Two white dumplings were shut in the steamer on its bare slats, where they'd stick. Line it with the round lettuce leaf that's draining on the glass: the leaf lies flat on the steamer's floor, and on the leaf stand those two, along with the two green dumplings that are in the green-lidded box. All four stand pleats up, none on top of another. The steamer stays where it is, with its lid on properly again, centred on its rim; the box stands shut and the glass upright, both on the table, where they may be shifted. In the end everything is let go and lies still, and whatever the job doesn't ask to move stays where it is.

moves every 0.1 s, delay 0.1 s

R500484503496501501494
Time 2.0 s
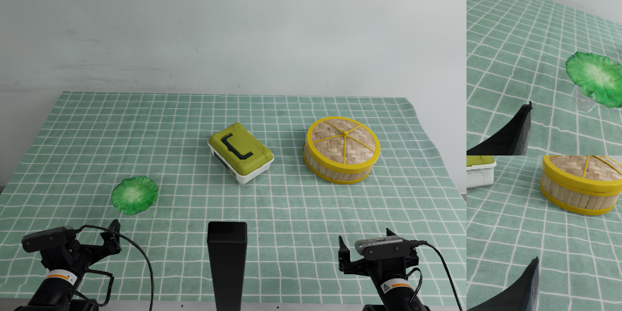C549 R574658325499540592598483508100 L424654328498539592597477511100

R501468506492502502494
R502448518487503503487
R503438529483504503489
R503440544480504504484
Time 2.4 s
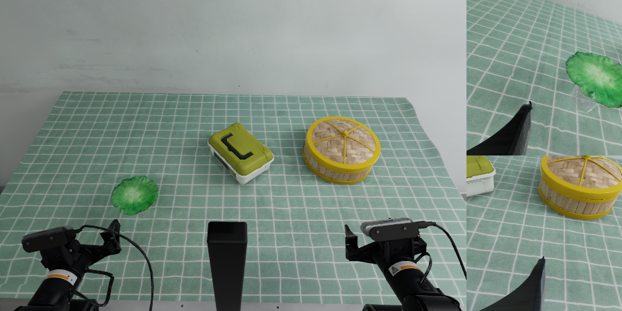C549 R574643330499551586599487508085 L424654328498539592597477511100

R504446554479505504489
R505461564479506503485
R506472570479506503490
R507488575480506503486
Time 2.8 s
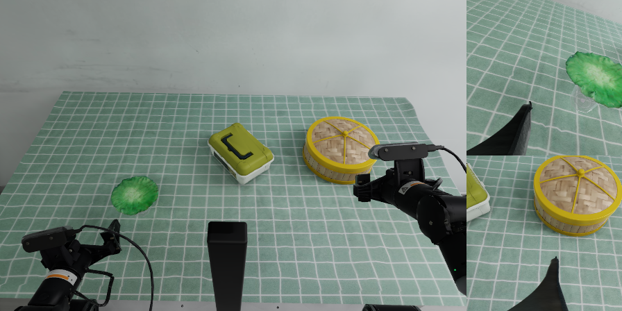C549 R576627351501569572600494504066 L424654328498539592597477511100

R507498577480506503490
R509513576481506503486
R510522575481507503490
R511533569482506503487
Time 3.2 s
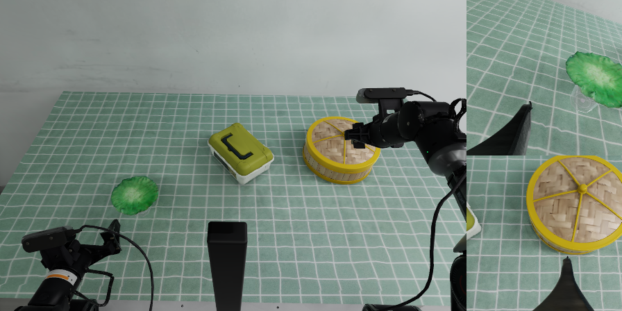C549 R578630381501585553600499500046 L424654328498539592597477511100

R511541565483507503491
R511542551485506502491
R510539540488505502495
R507524521492504501500
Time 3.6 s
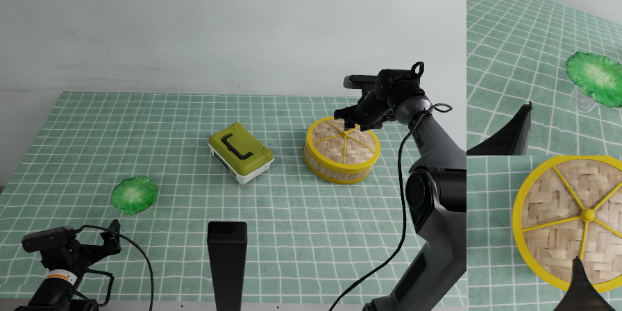C549 R581643398501592540600501495035 L424654328498539592597477511100

R505510509496503501500
R504501501
R504498500
R504499500
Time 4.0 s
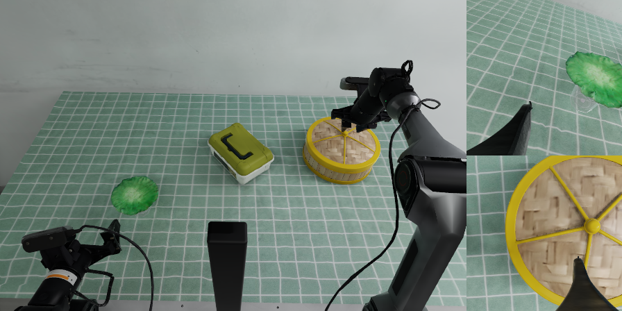C549 R581646400501593537600501494035 L424654328498539592597477511100

R504499499
R503500499
hold
hold
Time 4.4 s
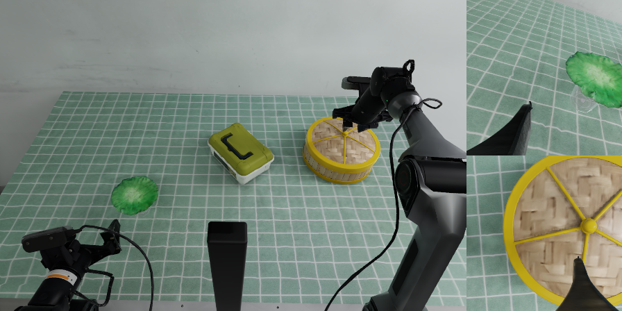C549 R582646400501593537600501493035 L424654328498539592597477511100

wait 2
R501508506
R502516512
R502524519
R503527523
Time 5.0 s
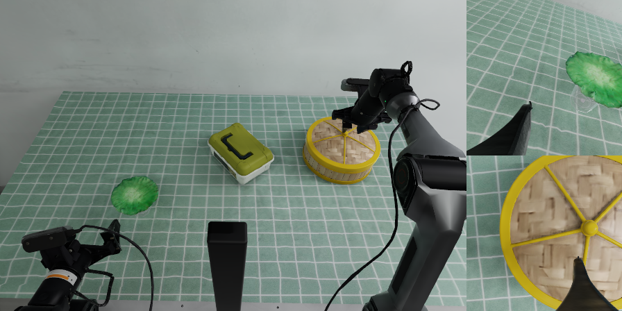C549 R583651402501594535600501492035 L424654328498539592597477511100

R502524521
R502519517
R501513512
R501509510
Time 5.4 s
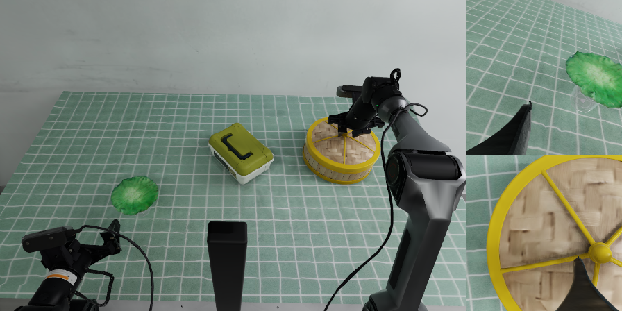C549 R583659407502594534600501492035 L424654328498539592597477511100

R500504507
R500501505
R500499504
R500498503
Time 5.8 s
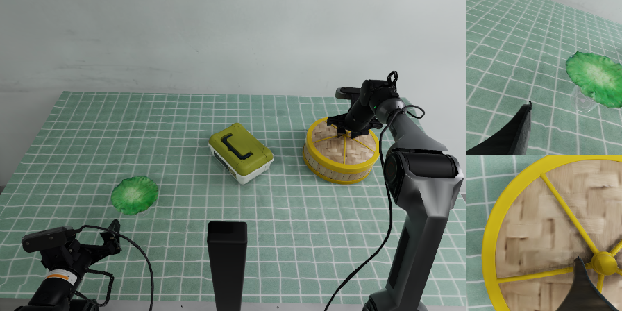C549 R584660408502594535600501492035 L424654328498539592597477511100

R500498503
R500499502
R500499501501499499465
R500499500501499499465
